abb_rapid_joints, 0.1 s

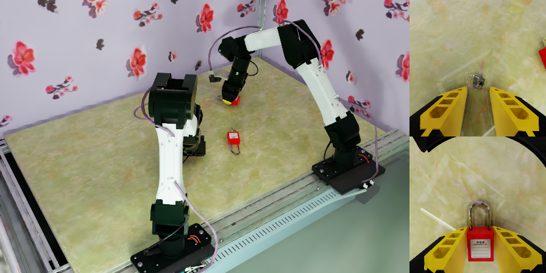R joints 6 136 109 -50 -8 -32, 501 -241 16, 19 15 -97, 61 -79 0, 38. L joints -41 105 42 17 -4 -5, 325 46 13, 56 -38 -74, -55 -83 0, 37. Camera -653 644 900, 67 -45 -59, -56 -83 0
T_ROB_R: MoveAbsJ [6.2,136.3,108.6,-50.4,-8.0,-32.4], vmax, fine, tool0;
T_ROB_R: g_MoveTo 38.1;
T_ROB_L: MoveAbsJ [-41.4,105.1,41.6,16.6,-4.3,-4.6], vmax, fine, tool0;
T_ROB_L: g_MoveTo 37.4;

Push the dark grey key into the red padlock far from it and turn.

T_ROB_R: g_MoveTo 0.0;
T_ROB_L: MoveAbsJ [-41.0,107.2,40.8,22.3,-3.4,-4.0], vmax, fine, tool0;
T_ROB_L: g_MoveTo 37.9;
